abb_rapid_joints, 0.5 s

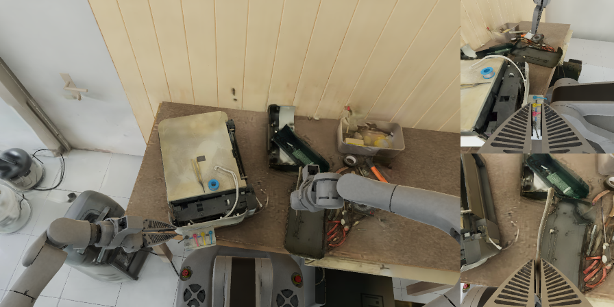R joints 61 -50 -144 -124 162 -17 -49, 473 -169 201, 27 4 -96, 2 -100 -4, 7. L joints 141 69 -59 -119 -42 8 -62, 337 243 229, 25 -74 -62, -96 -28 -4, 14. Camera 40 49 1277, 50 2 -87, 6 -100 1
T_ROB_R: MoveAbsJ [61.3,-49.6,-144.1,-124.4,161.8,-17.1,-48.9], vmax, fine, tool0;
T_ROB_R: g_MoveTo 7.3;
T_ROB_L: MoveAbsJ [140.9,69.1,-58.9,-119.1,-42.4,8.3,-62.2], vmax, fine, tool0;
T_ROB_L: g_MoveTo 13.8;

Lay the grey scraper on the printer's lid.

T_ROB_R: MoveAbsJ [57.5,-40.1,-136.6,-121.6,167.2,-13.9,-49.3], vmax, fine, tool0;
T_ROB_R: g_MoveTo 0.0;
T_ROB_L: g_MoveTo 14.3;
